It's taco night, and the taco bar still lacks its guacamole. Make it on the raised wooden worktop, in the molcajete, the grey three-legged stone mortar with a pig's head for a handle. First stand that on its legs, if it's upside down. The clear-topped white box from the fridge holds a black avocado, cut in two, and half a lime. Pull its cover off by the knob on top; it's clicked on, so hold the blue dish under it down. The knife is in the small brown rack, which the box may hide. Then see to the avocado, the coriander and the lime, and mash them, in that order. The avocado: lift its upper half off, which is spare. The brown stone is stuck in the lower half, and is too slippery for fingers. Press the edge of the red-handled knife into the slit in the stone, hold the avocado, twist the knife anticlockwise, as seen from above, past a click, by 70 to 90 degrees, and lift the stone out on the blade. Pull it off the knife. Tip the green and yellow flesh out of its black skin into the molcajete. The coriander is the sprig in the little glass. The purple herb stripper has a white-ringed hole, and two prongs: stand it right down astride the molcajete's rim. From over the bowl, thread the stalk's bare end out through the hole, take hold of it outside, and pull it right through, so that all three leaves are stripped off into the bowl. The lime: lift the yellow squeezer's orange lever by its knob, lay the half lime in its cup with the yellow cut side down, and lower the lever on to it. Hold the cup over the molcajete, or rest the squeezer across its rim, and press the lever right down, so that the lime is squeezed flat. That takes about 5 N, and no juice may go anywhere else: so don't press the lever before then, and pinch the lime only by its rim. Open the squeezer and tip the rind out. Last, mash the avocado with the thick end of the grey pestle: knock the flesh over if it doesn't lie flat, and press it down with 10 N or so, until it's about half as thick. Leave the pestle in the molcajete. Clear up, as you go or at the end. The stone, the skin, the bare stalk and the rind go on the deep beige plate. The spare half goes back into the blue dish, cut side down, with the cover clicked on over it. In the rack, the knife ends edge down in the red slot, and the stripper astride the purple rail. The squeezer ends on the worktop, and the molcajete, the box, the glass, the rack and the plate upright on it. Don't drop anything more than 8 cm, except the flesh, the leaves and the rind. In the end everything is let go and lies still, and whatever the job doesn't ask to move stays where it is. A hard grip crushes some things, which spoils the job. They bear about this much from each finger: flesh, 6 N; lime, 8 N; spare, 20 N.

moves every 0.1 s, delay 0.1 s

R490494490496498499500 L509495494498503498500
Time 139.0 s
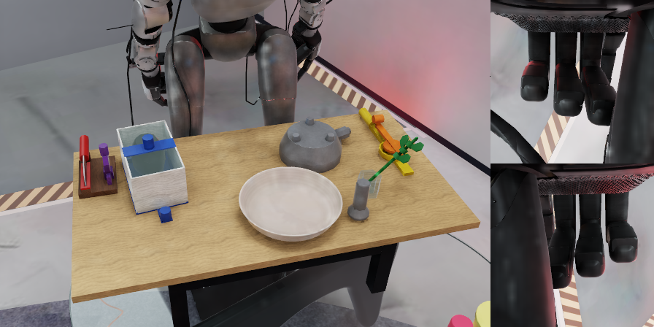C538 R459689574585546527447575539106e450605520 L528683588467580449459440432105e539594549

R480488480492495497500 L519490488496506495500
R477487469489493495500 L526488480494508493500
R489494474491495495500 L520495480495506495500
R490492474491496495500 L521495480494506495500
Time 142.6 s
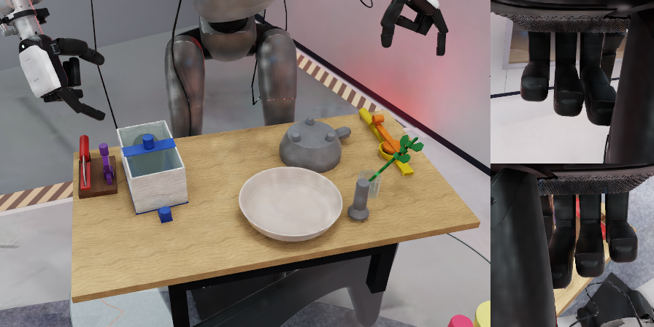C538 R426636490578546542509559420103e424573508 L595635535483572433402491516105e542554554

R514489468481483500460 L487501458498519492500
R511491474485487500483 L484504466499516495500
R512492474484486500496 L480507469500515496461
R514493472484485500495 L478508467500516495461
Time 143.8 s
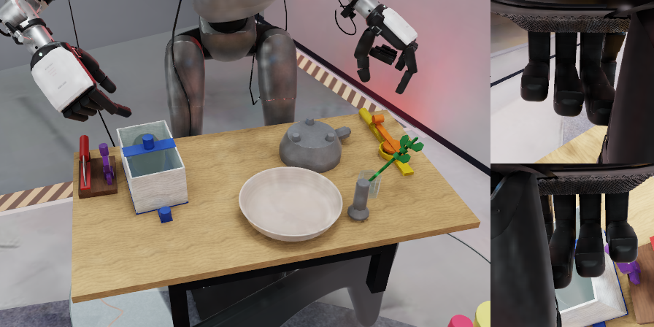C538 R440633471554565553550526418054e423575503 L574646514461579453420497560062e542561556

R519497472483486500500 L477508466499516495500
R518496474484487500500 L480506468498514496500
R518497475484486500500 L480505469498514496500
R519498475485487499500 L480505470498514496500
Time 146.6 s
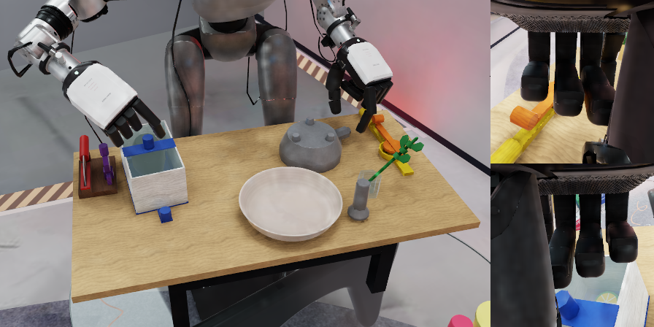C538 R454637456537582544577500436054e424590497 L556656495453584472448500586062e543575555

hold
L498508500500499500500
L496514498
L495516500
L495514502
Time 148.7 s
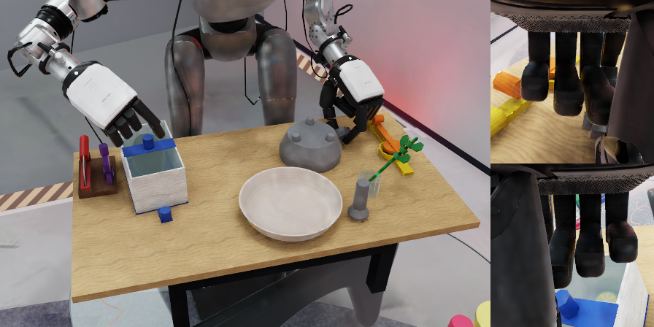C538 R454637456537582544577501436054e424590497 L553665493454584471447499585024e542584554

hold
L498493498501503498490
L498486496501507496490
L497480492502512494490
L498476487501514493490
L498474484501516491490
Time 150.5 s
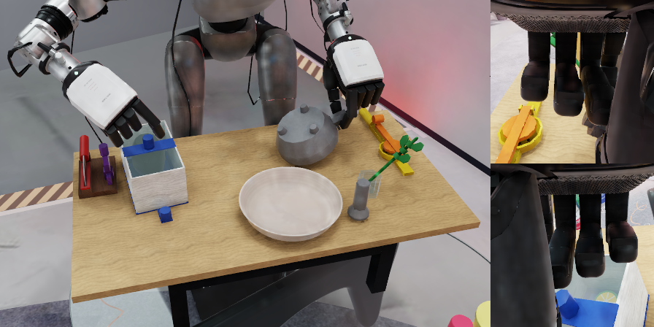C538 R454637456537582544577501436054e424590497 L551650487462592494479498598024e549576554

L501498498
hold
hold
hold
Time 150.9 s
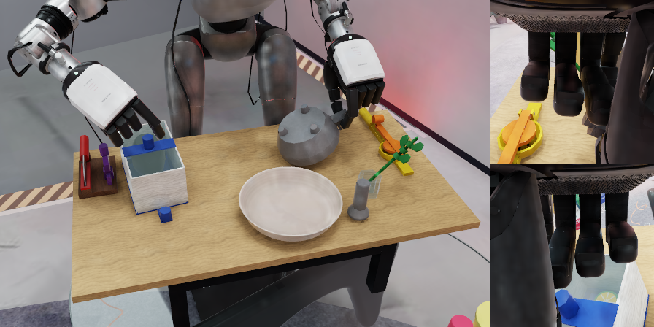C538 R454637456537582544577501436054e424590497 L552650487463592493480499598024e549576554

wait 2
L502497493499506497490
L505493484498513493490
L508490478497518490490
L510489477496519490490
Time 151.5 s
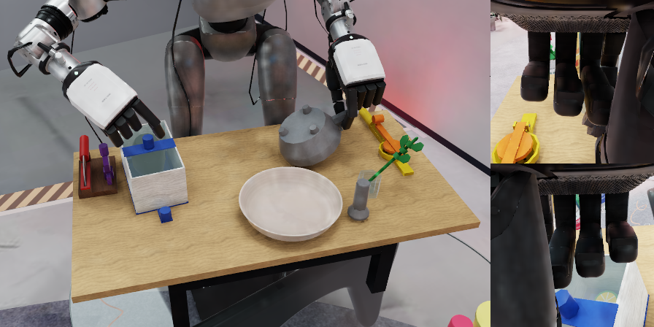C538 R454637456537582544577501436054e424590497 L553648482467594495493502600024e554576552

L510489478496519490490
L510490477496518491490
L511490477496517491490
L512490476496517490490
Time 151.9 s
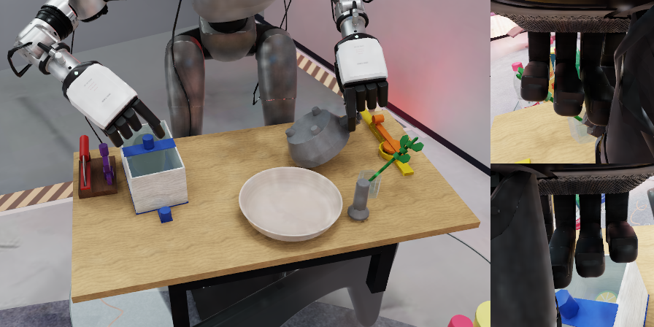C538 R454637456537582544577501436054e424590497 L555645476476597498515506599024e561575548

L513489476496517490490
L514489476496517490490
L512492483497510494490e509498491
L512492484497509494490e506500493
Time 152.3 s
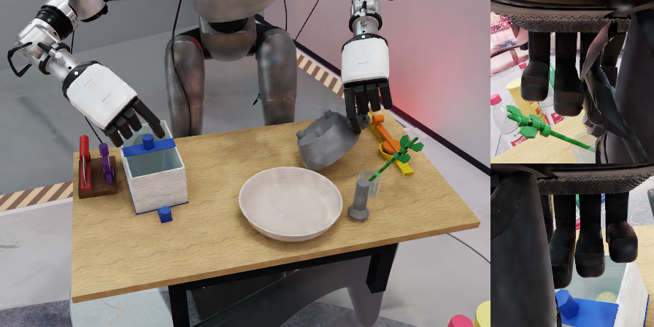C538 R454637456537582544577501436054e424590497 L558641468486599498537507593024e569573542

L511493485497509494490
L512493484497510493490
L511495488497505496490
L511495488498503497490
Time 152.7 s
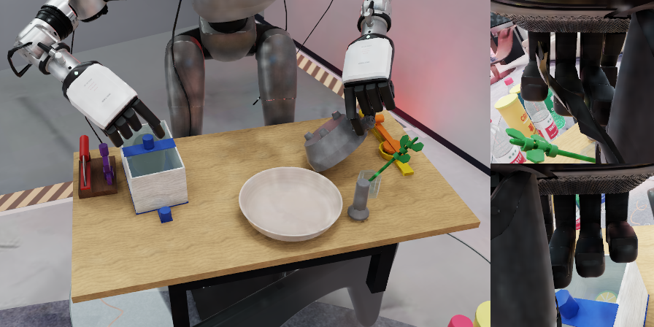C538 R454637456537582544577501436054e424590497 L560640464492600497550506586024e571572539

L511494489498503497490
L511493487497504496490
L512493488497504496490
L511494488497504496490
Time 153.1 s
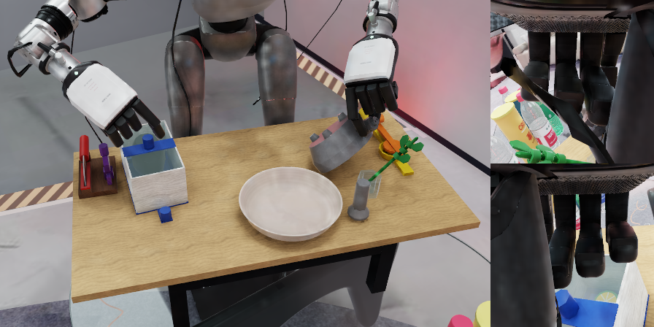C538 R454637456537582544577501436054e424590497 L561639462495600497555506583024e573571537

L512494487497504496490
L511495490498501497490
L510495492
L510495493498497499490
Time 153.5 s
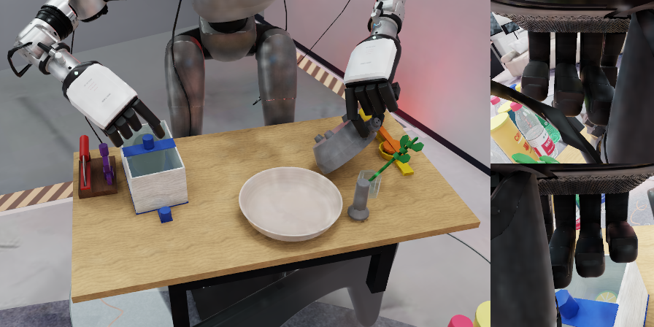C538 R454637456537582544577501436054e424590497 L561638460497600496561505579024e574570535

L509496494499497499490
L509497495499497499490
L509497495499497499490
L507497496
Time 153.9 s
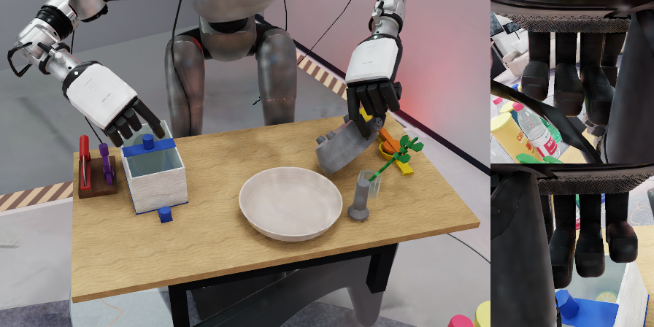C538 R454637456537582544577501436053e424590497 L562638460498600496560505580024e574570534

L506498497
L504499498
L502500499
hold
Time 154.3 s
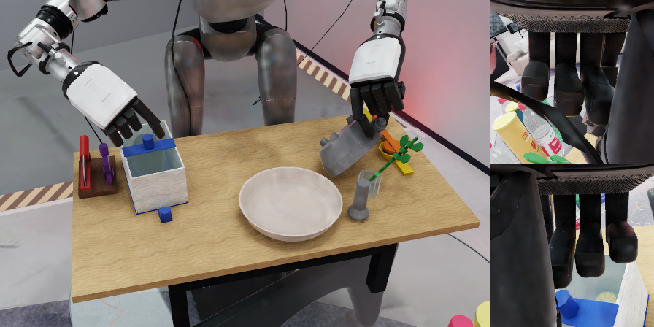C538 R454637456537582544577501436053e424590497 L564637459498600495559505580024e574570534

hold
hold
hold
L495499505496506497490
L490498509493513493490
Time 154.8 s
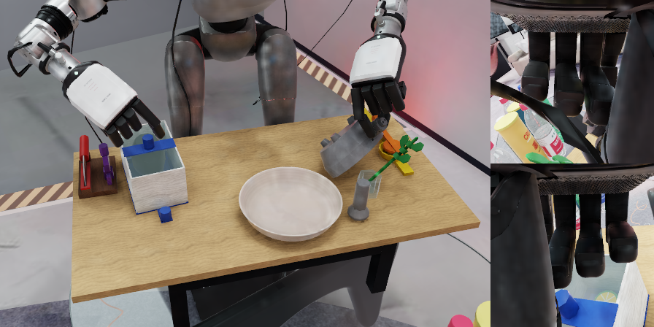C538 R454637456537582544577501436053e424590497 L564637459499600494559505580024e574570535

L485497513490518490490
L483498515491520489490
L481499520496516494490
L480500524502512498490
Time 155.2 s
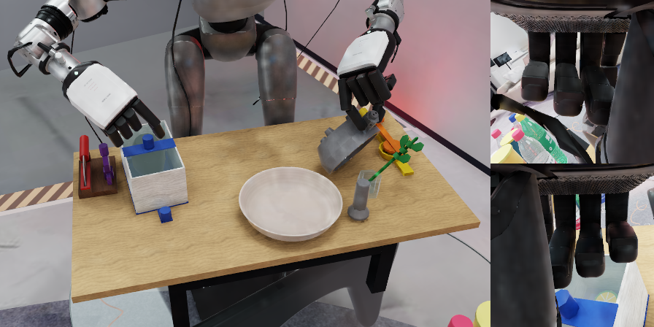C538 R454637456537582544577501436053e424590497 L560635462506598482573508568024e572569538

L478501527508508504490
L475500528511507508490
L474502530515505512490
L475505532519504514490
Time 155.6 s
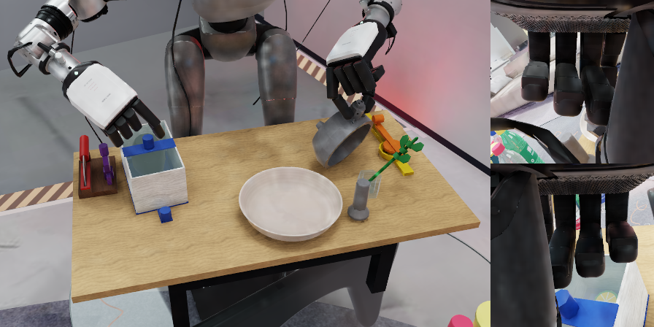C538 R454637456537582544577501436053e424590497 L554633470500599488579507561024e570563539

L475507533521504515490
L475509534522504515490
L480509528518503511490
L484511528517502510490
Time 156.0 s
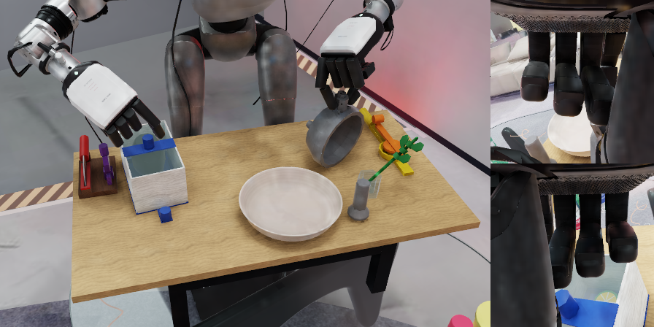C538 R454637456537582544577501436053e424590497 L548633475487599502580509559025e571558537

L488511528516501508490
L489512528516501507490
L492511525514501505490
L495512523513501503490
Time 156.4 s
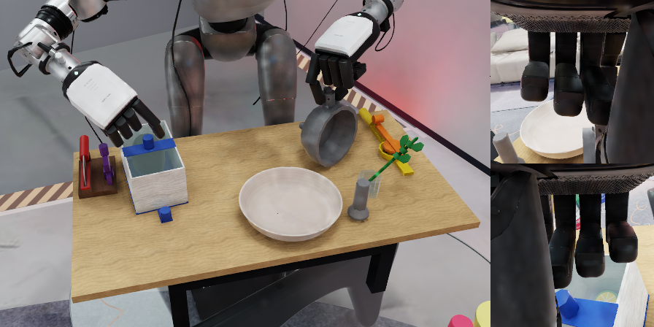C538 R454637456537582544577501436053e424590497 L542634480476596514581511557025e573557534

L497511521512500502490
L499511519511499502490
L500510517510499501490
L500509517509499501490
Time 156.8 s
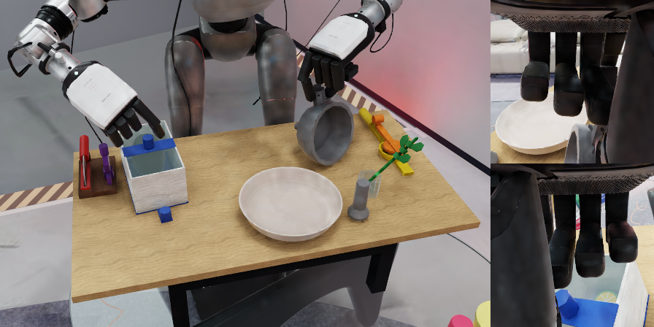C538 R454637456537582544577501436053e424590497 L540635484473594522582511556025e574557532

L500509516509499501490
L500509515509498501490
L501508513508498501490
L504507510506498500490
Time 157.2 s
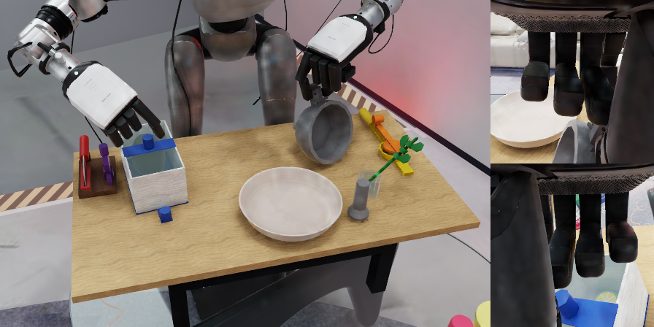C538 R454637456537582544577501436053e424590497 L538636486471592527582510556025e574557531

L504507509505498499490
L504506508504498499490
L505506507504498498490
L505506507504498498490
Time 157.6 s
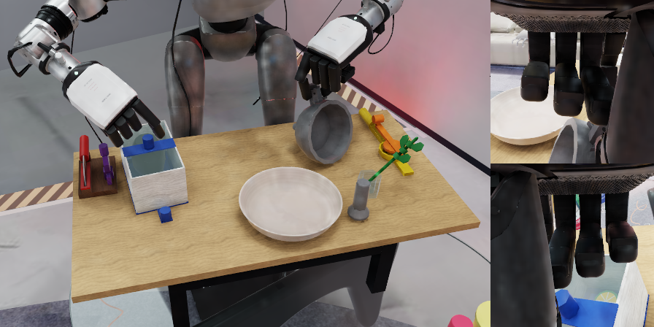C538 R454637456537582544577501436053e424590497 L538636487470591528582510556025e574557531

L504505506503498498490
L504505506503499499490
L503504505
L501503504
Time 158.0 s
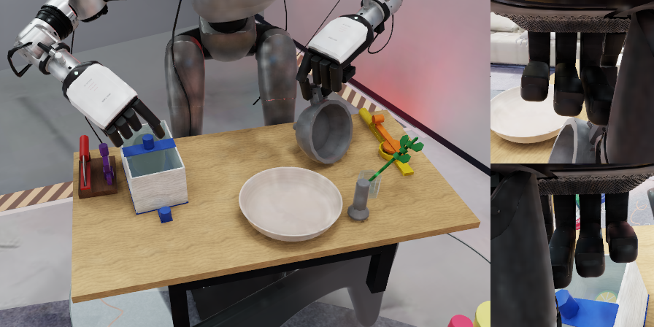C538 R454637456537582544577501436053e424590497 L539636487469591528581510558025e574557531

L500503504
L500503504
L500503504
L500503504
L500503504
L500503504
L501503504
L501503504
L501503504
L494505512504501499490
L487507520507502499490
L483511527509502499490
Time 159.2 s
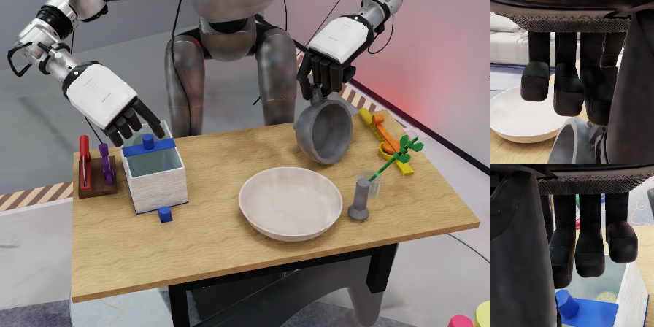C538 R454637456537582544577501436053e424590497 L538636487468591528580510559025e574557531

L480514531510504499490
L482518531510504499490
L483520529508503499490
L486524527508502498490
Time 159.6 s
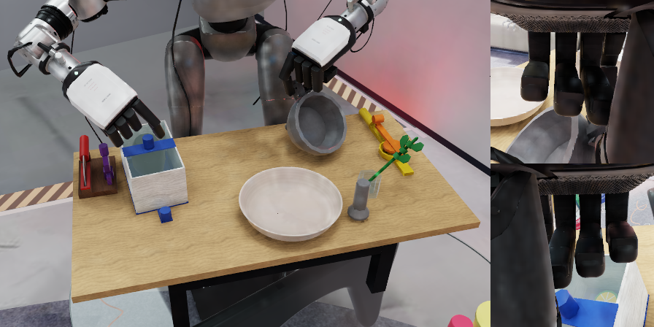C538 R454637456537582544577501436053e424590497 L529640499468585542583504556025e575559531

L488526523507501498490
L488529517507502499490
L486529513507501500490
L483523502506501502490e499537505
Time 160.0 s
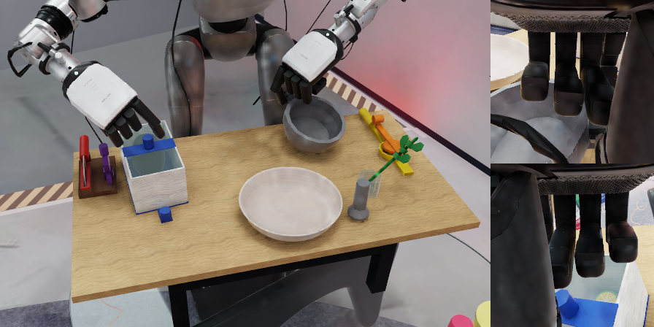C538 R454637456537582544577501436053e424590497 L528650503472584547584497555025e576566530

L481516496505501503490
L483507496504502504490
L485502493502502505490
L488501490500501504490
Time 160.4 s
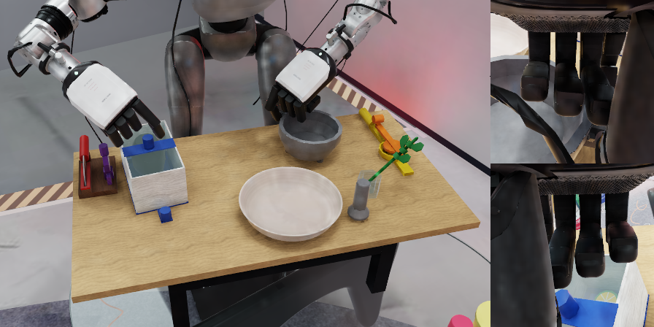C538 R454637456537582544577501436053e424590497 L525657501473581552583492555022e576578531

L488500486499501504487
L491500487
L493499490
L500500500500500500500
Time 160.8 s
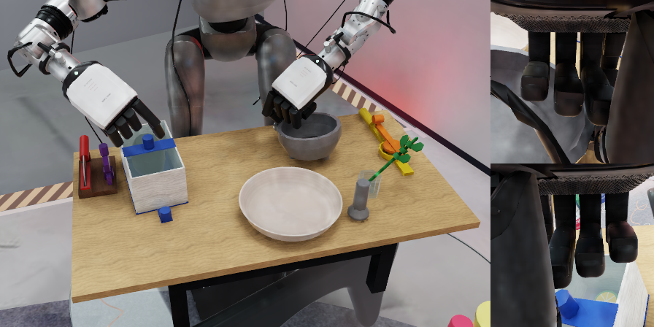C538 R454637456537582544577501436053e424590497 L523659498472580553584494554002e575582530

L500500500
L499498497
L495496496498502502500
L495495496498501502500
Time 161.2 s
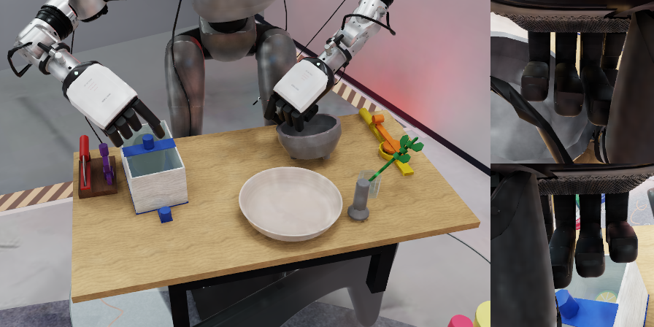C538 R454637456537582544577501436053e424590497 L524660498473580554583491555002e575582530

L495495497498501502500
L496491494498501502500
L497486491497501503500
L499483490498501503500
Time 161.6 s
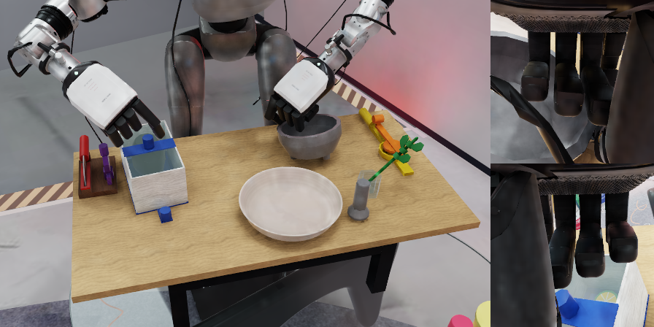C538 R454637456537582544577501436053e424590497 L524660498474580554583490555002e576581529

L499482489498501503500
L496477493498501503500
L494471496498500503500
L492476496497500503500
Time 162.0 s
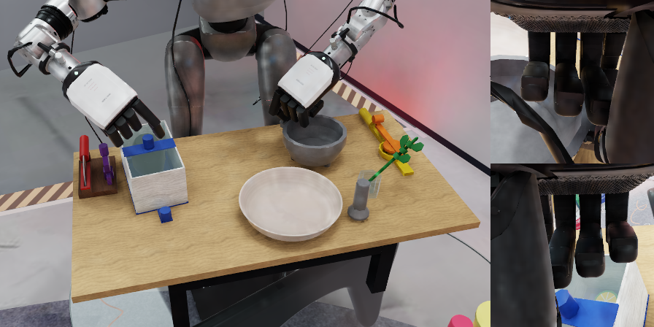C538 R454637456537582544577501436053e424590497 L526655497474580554583490555002e577577527

L491484492496501503500
L491491491496501504500
L492493496498501504500
L492494498498501503500
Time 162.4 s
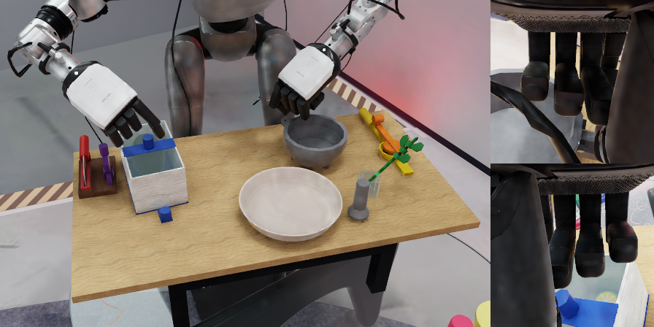C538 R454637456537582545577501436053e424590497 L526652496474581553583490555002e578573527

L493494499498501503500
L494495498498501502500
L497497499
L498499500
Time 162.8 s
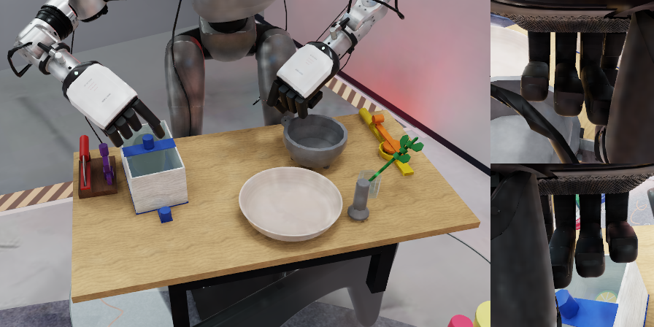C538 R454637456537582545577501436053e424590497 L525650495472581552583493556002e578573527

hold
hold
hold
L491491491500498504500
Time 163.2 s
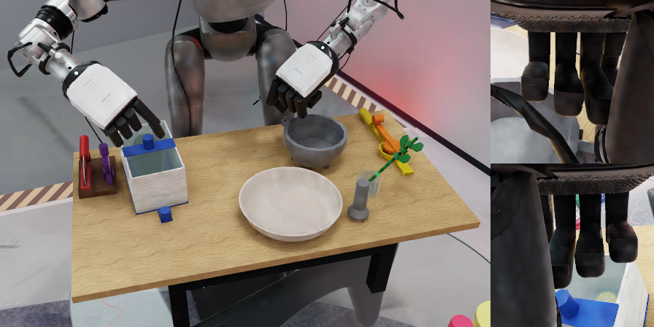C538 R454637456537582545577501436053e424590497 L525650495472581552583493555002e578573526

R501501500 L484482482499495507500
L485484484500494507500
L487489478500492509500
L488493469499490511500
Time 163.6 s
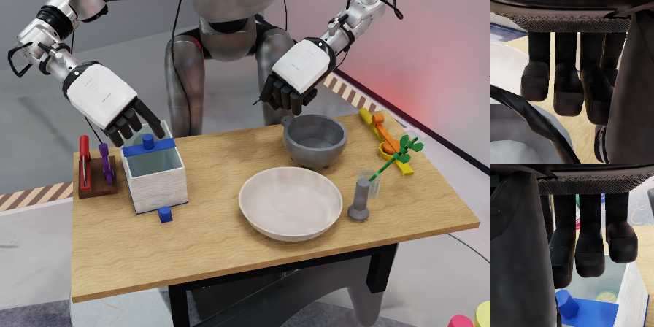C538 R454637456536582545577501436053e424590497 L520645489464580548581501559002e578576526

L487495471500490512500
L486500474501490511534
L485501472501491511534
R501501499 L483502467500490511522
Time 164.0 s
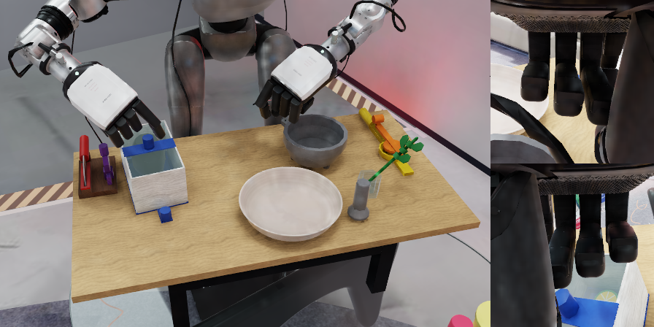C538 R454637456536582545577501436053e424590497 L515644478449576541573514566015e577583525

L483504468501491510540
L481506468501492509540
L482507467500492507540
L488506478501494505539
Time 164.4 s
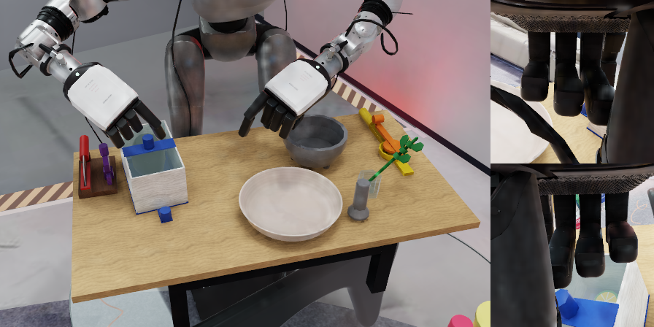C538 R454638456537582545577501436053e424591497 L506644464434568532563526574067e572597521

R500500500500499500500 L487508478500496502528
R500501500e502506499 L483509474499497500512
Re502506499 L477510467498497501505
L486510478
